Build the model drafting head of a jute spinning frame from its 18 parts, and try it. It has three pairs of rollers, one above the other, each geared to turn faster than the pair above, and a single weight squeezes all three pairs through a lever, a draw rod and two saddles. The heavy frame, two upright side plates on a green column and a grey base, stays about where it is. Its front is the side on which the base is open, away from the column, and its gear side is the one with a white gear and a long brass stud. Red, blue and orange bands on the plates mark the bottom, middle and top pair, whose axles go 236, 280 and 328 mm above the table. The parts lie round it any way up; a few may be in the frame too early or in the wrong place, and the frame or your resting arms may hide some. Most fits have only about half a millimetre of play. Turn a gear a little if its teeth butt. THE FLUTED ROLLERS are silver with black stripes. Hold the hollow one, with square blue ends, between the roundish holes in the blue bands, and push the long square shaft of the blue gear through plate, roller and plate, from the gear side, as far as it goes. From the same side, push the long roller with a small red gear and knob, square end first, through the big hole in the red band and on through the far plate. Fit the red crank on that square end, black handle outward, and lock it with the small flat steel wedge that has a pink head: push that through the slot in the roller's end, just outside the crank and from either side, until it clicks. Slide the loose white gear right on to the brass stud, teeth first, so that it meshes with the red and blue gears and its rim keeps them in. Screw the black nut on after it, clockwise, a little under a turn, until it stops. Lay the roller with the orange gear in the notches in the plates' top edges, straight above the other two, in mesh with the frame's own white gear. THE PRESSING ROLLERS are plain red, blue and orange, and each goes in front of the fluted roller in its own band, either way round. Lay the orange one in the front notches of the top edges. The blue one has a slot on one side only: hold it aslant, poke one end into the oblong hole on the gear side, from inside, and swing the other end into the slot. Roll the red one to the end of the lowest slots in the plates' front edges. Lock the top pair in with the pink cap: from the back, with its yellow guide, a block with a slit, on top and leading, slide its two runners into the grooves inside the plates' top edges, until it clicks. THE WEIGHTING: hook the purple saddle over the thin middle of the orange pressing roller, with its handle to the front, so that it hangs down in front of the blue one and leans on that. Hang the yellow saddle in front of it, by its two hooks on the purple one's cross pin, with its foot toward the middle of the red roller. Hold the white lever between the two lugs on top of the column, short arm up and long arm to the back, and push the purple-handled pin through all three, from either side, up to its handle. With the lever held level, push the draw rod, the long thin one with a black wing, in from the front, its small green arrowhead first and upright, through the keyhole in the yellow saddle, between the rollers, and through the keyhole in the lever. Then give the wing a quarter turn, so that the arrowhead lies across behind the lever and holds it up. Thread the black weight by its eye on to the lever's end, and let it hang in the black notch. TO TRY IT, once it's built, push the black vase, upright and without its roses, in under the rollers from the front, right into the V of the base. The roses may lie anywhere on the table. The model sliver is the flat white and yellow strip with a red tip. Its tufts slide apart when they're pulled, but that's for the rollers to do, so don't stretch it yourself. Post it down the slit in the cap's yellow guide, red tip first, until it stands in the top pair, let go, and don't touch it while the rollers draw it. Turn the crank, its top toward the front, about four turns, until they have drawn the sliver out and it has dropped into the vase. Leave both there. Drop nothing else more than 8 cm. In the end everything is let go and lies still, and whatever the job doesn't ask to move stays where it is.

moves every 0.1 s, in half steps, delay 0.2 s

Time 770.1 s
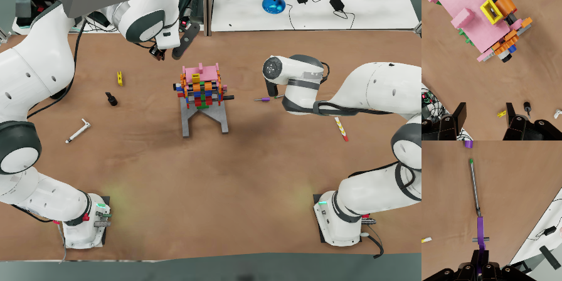C567 R592735418553572545473464589009e619627305 L459689414489597521449513415051e382630313

R439460436517480483492 L479530522487464487500
R462466454514486488492 L493524514490474488500
R461468457514484488492 L493524516490474488500
R459468456515480487492 L487526519488470486500
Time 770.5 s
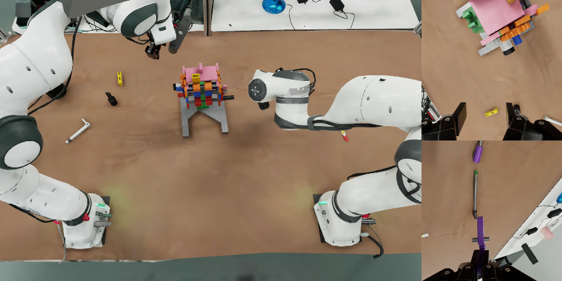C567 R580731409553565555460462584009e617627300 L453692418489598516464511407051e382630315

R448468450517478483492 L479530525487466487500
R439466442517476483492 L475532529487464487500
R435464440517476483492 L477534529487464487500
R434464443518478485492 L482532528487464487500
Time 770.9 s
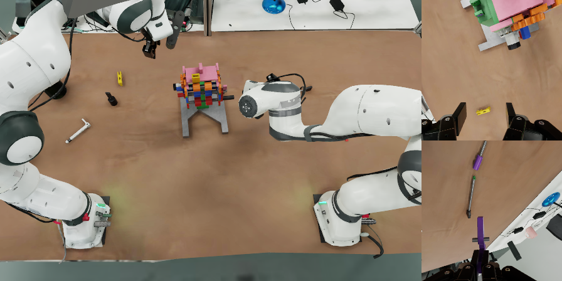C567 R570728403552558563449462577009e616627297 L447695422489599513478510403051e381631317

R460472461515484490492 L497524518490472488500
R457474463514484488492 L492524522490472488500
R451474466513482487492 L488528526490470488500
R440474462514480486492 L480530532488466489500
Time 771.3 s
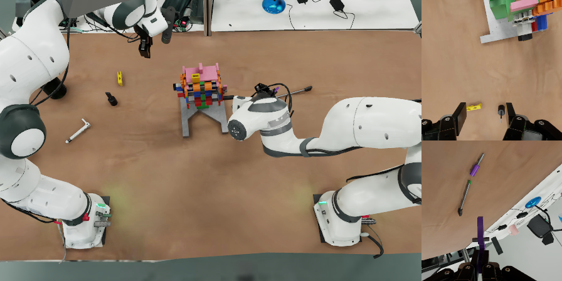C567 R560724395549550572438462569009e614627295 L441699425489599508492508401051e381631320

R427476456514478486492 L480534535488464489500
R419480456514478486492 L483534535488462489500
R415482457511478485492 L487532534488462489500
R440492472508486491492 L499522524491472489500
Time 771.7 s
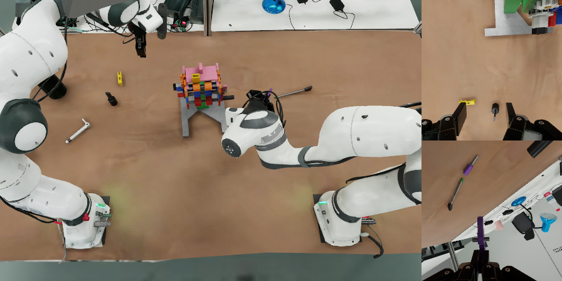C567 R551720389544540580428463558009e613627295 L435703430489599504508505400051e380632323

R437494474508484491492 L499524524491472489500
R434492474510480487492 L495526525491468489500
R430490472511478485492 L492526528488466489500
R421490464510478484492 L484534534488464489500
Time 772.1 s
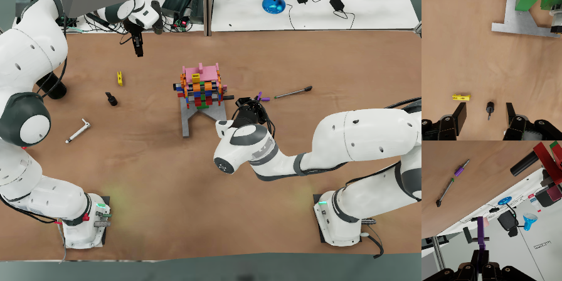C567 R541717383538533586420465549009e610628298 L430706433490599501522503403051e380634327

R417490463509478482492 L479538541490464491500
R411488462509478482492 L475544545490462491500
R434494474506484485492 L488534533492472491500
R431496477506482482492 L493532532492472491500
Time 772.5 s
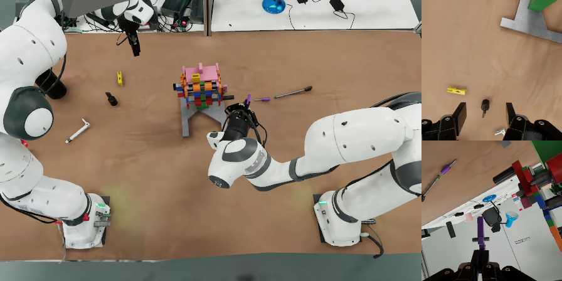C567 R529714377530525592413468537009e606630302 L423711438491600497538500408051e379635331

R425494479507480481492 L496530529492468491500
R416490474509476477492 L493530532491464492500
R409490472511474475492 L481540539491460492500
R405492473511472473492 L470550548488458492500
